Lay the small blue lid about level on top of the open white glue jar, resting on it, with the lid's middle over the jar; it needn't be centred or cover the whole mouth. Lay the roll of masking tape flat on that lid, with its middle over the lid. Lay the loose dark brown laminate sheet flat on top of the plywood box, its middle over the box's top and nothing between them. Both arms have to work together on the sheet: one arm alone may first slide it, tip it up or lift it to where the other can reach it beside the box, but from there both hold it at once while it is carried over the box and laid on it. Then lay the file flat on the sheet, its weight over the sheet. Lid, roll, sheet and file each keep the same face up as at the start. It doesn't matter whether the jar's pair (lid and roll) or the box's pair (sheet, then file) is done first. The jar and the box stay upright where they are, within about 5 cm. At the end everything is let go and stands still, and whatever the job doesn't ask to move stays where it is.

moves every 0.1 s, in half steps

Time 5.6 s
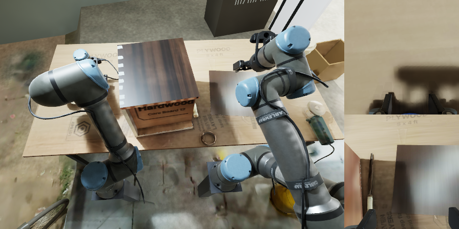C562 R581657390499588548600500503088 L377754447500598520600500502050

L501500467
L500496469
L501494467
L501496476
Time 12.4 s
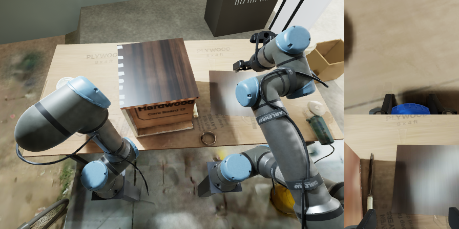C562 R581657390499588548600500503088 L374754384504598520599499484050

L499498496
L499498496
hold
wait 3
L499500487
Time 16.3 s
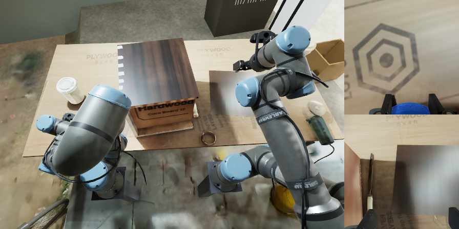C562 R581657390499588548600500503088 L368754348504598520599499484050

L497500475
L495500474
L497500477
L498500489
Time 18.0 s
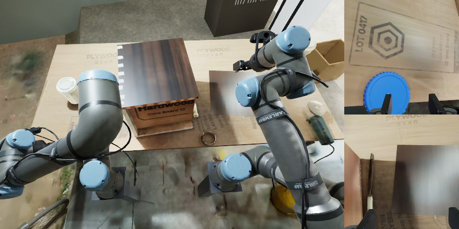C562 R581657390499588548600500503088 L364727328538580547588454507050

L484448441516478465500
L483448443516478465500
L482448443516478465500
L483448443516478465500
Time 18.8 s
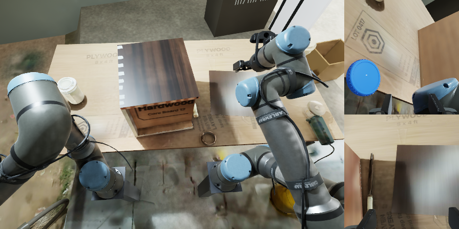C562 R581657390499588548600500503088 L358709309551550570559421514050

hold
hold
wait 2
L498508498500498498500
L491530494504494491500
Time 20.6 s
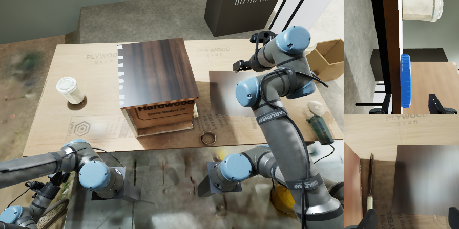C562 R581657390499588548600500503088 L358753312535500594500400500050

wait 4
L504500511
L508502522
L510500522
L508502522
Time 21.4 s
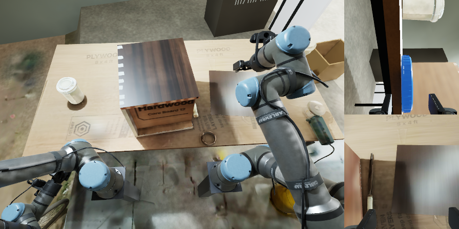C562 R581657390499588548600500503088 L360753315535500594500400500050

L509502524
L508502522
L508500520
L506500520
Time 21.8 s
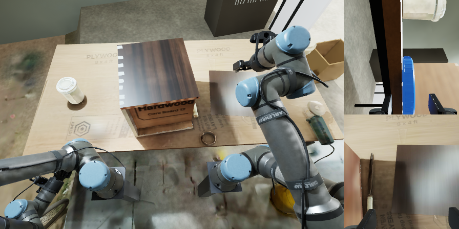C562 R581657390499588548600500503088 L361754319535500594500400500050

L508500522
L503500513500500500460
L501500504500500500460
L500500500500500500460
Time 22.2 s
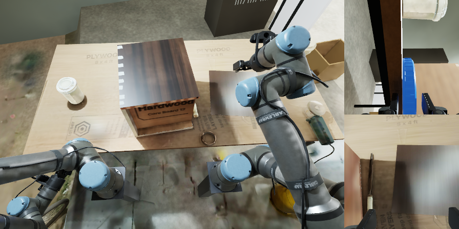C562 R581657390499588548600500503088 L362754321535500594500400500026

L500500500500500500467
L500500500500500500481
L500500500500500500483
L500500500500500500483
L500500500500500500483
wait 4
L500460500
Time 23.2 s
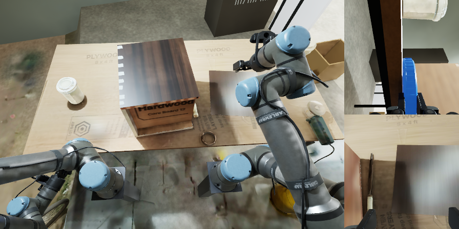C562 R581657390499588548600500503088 L362753321535500594500400500017

L500420500
L500428500
L500470500
hold
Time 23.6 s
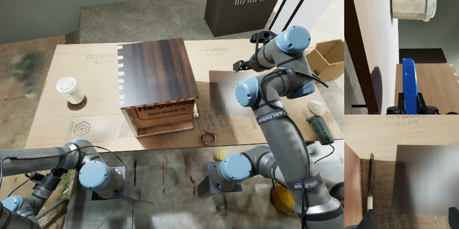C562 R581657390499588548600500503088 L362744321535500594500400500017

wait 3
L490466520500506500490
L479434541500514500490
L468408554500520500490
L468408554500520500490
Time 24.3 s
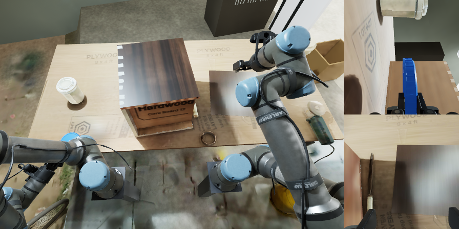C562 R581657390499588548600500503088 L358732328543499590500400499017

L468408554500520500490
L470408555498520502490
L468410554498520500490
L468408554500520500490
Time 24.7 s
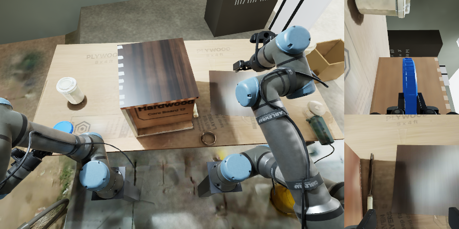C562 R581657390499588548600500503088 L352716338554500584499400500017

L468408554500520500490
L470408555500520502490
L480442535500512502490
L491474514
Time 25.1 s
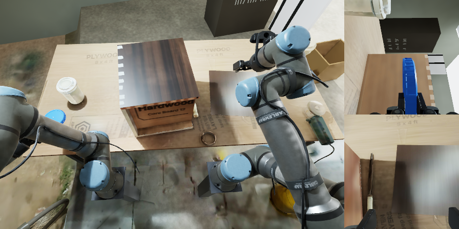C562 R581657390499588548600500503088 L348702346562500578500400500017

hold
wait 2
L495498503
L479496512500506500490
L457494530500512500490
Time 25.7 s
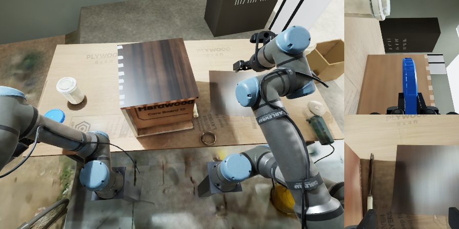C562 R581657390499588548600500503088 L345702347564500577500400500017

L438494550500518500490
L427494572500520500490
L422496596500524500490
L425502619500528498490
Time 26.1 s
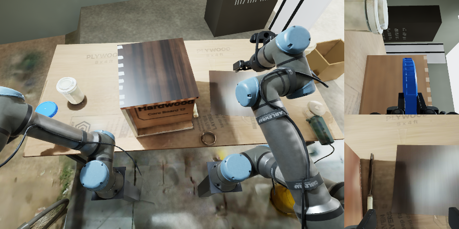C562 R581657390499588548600500503088 L334701358572500569500400500017

L435508640498530498490
L452514656498530500490
L472518662500528500490
L494520662500526500490
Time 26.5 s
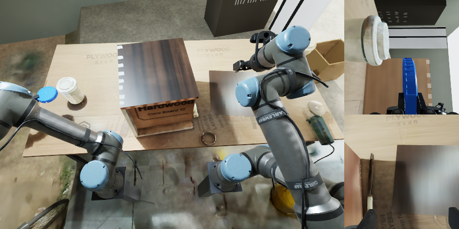C562 R581657390499588548600500503088 L324703388585500553500400500017

L509522649500524498490
L519522629500522500490
L522520599500516500490
L517514563500510500490
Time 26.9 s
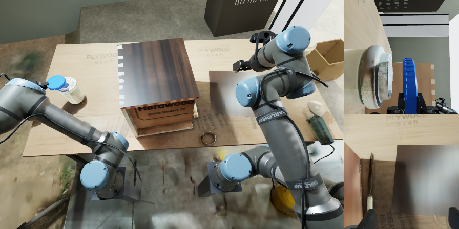C562 R581657390499588548600500503088 L327706410591500542500400500017

L508506528
L503504507
hold
hold
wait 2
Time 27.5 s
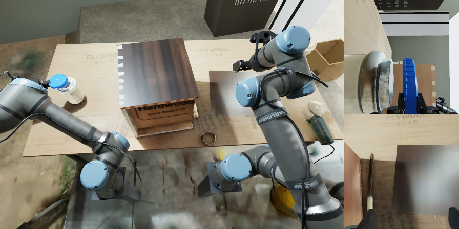C562 R581657390499588548600500503088 L328707412591500541500400500017

R500500500500500500460 L500506502
R500500500500500500460 L499510504
R500500500500500500460 L499512504
R500500500500500500471 L501510504
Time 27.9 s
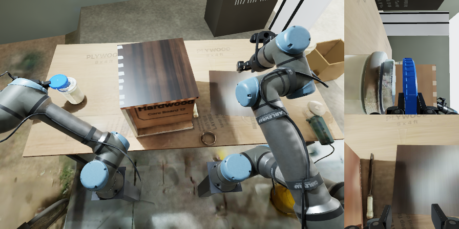C562 R581657390499588548600500503050 L328708412591500541500400500017

R500500500500500500487 L501508504
R500500500500500500493 L501510504
L499510504
L499508504
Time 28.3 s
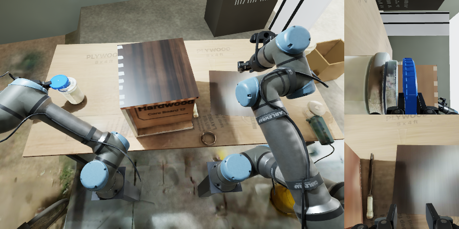C562 R581657390499588548600500503040 L328709412591500541500400500017

L499506504
L499506504
L499506504
L500506502
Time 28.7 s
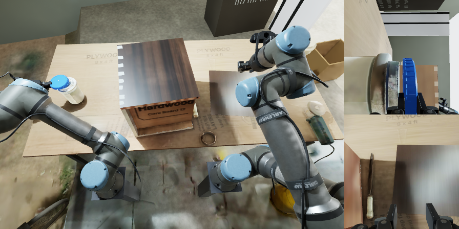C562 R581657390499588548600500503040 L328710413591500541500400500017

L502506502
L502506502
L502508502
L500508500
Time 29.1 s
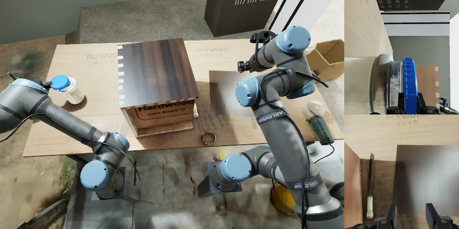C562 R581657390499588548600500503040 L328711413591500541500400500017

L500506500
L500506500
L500508500
L500508500
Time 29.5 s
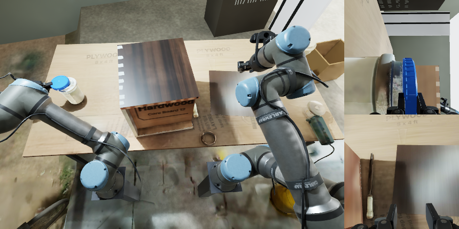C562 R581657390499588548600500503040 L328712413591500541500400500017

L500506500
L500504500
hold
hold
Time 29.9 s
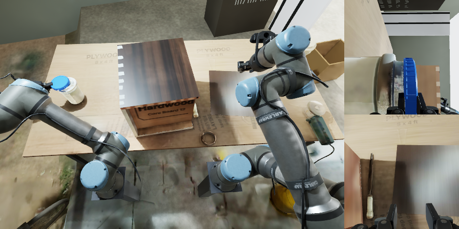C562 R581657390499588548600500503040 L328712413591500541500400500017

hold
L500500500500500500516
L500500500500500500516
L500500500500500500516
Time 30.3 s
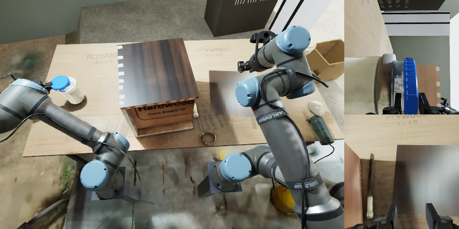C562 R581657390499588548600500503040 L328712413591500541500400500029

L500500500500500500508
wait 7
L491500496
L479500491
L476500489
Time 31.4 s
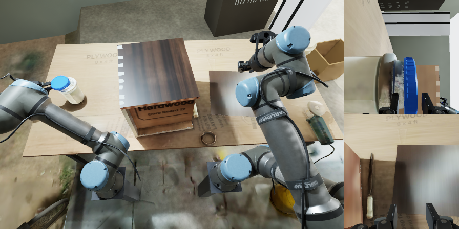C562 R581657390499588548600500503040 L326712412591500541500400500033

L474500488
L472500488
L474500488
L474500488
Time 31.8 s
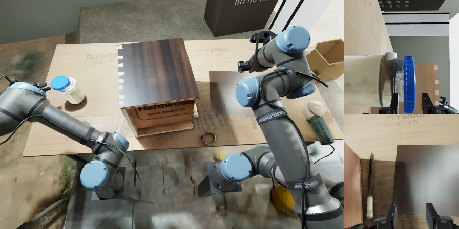C562 R581657390499588548600500503040 L321712410591500541500400500033

L474500488
L473498490
L472454488
L468410485
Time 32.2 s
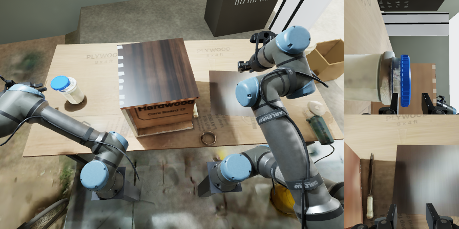C562 R581657390499588548600500503040 L316708408591500541500400500033

L484374490510506508500
L508370502521514517500
L552388495526518522500
L581408483526518522500
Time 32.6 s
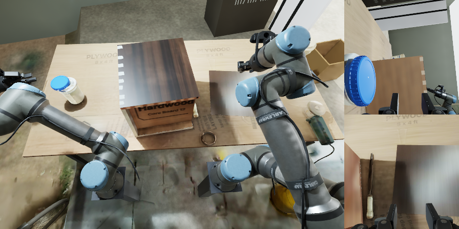C562 R581657390499588548600500503040 L319688407594504534508401488033

L600424470524518521500
L598422472524518521500
L598422472524518521500
L598424470524516520500
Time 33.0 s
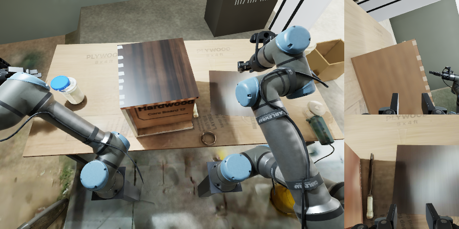C562 R581657390499588548600500503040 L337674401596511525518406472033

L598422470526518522500
L598424470524516520500
L598422472524518521500
L600424470524516520500
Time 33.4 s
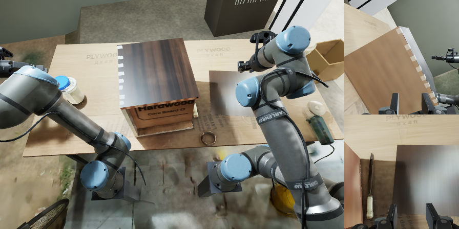C562 R581657390499588548600500503040 L354661396596520517526414456033

L598424470524518521500
L600426470524518520500
L598426472524518521500
L598426470524516520500
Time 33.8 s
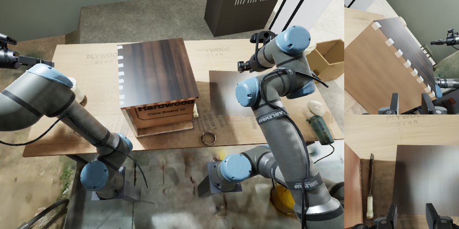C562 R581657390499588548600500503040 L370649391595529511530424442033

L598424470524516521500
L598424470524518520500
L563452481516512514500
L529478490507506506500
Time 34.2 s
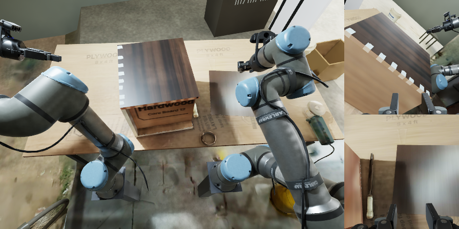C562 R581657390499588548600500503040 L386637386592539507532437429033

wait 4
R496512501497502503500
R485544505490508510500
R470594506479518520500
R458640503467530528500
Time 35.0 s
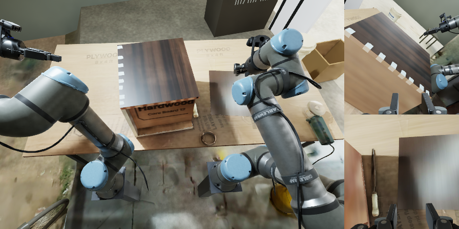C562 R577667391495591541600508496040 L386637386592539506532437429033

R450676493458540536500
R447700479448548542500
R447710460441556545500
R448708438435562543500
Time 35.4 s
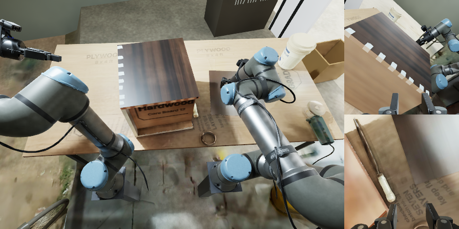C562 R568702386478597513588525460040 L386637386592539506532437429033

R450694420432566541500
R453672404430566538500
R458644401433564535500
R462616402438560530500
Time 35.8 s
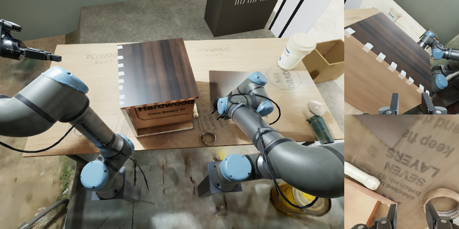C562 R559733369456589486558517420040 L386637386592539506532437429033

R467584415446550523500
R475556433457538517500
R484532458473524511500
R494514480489512504500
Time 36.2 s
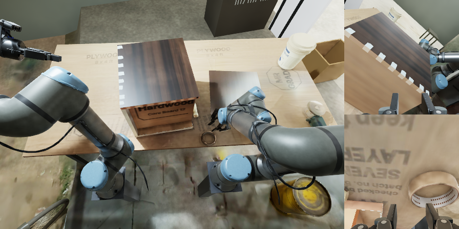C562 R555742358443579477538501407040 L386637386592539506532437429033

R499504496
hold
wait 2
R496508499
R491514496
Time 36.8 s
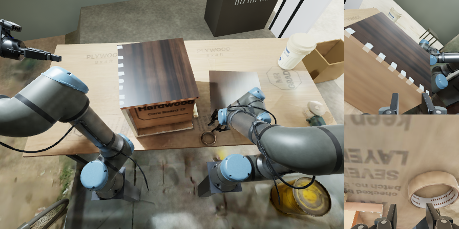C562 R555743358443579478537500407040 L386637386592539506532437429033

R487522493
R485520493
R487522493
R487520493
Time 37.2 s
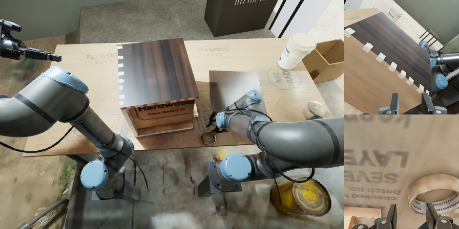C562 R552747357443579478537500407040 L386637386592539506532437429033

R487522493
R485520493
R485522493
R485520493
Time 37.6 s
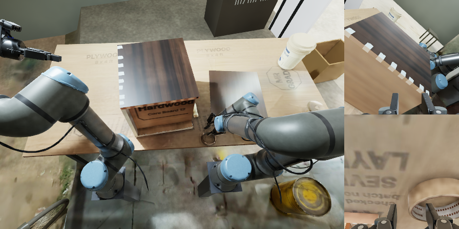C562 R550751356443579478537500407040 L386637386592539506532437429033

R491514494500498500460
R495506497500498500460
R500502498500500500461
R500500500500500500479
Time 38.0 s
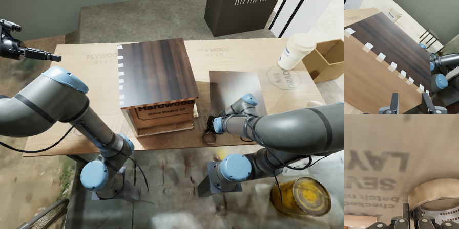C562 R549752356443579477537500407008 L386637386592539506532437429033

R500500500500500500492
R500500500500500500492
R500500500500500500492
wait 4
R508460500
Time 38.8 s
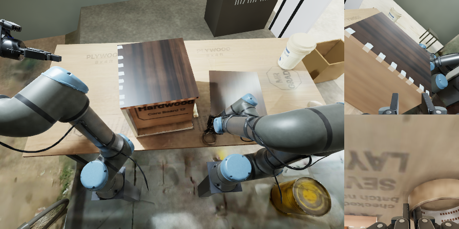C562 R549752356443579477537500407008 L386637386592539506532437429033

R516420499
R514426503
R506470501
hold
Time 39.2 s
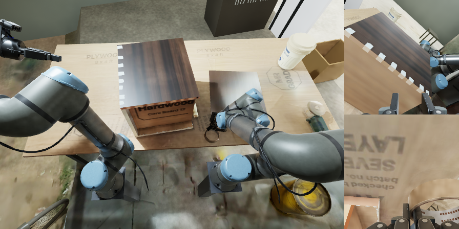C562 R551742356443579477537500407008 L386637386592539506532437429033

hold
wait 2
R499452506500502500492
R499402514500506500492
R497362522500508500492
